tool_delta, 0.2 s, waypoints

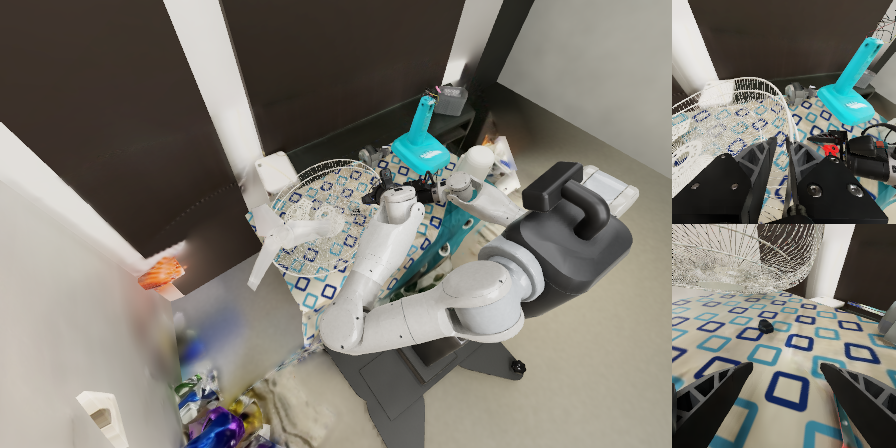R 220 959 720, -89 44 10, 11 0 99, 78. L 141 775 636, -7 61 79, 97 -13 19, 11. Camera 996, 0 84 54, 100 0 0

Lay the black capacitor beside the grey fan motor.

R508495513498501501501 L500500501500500500489
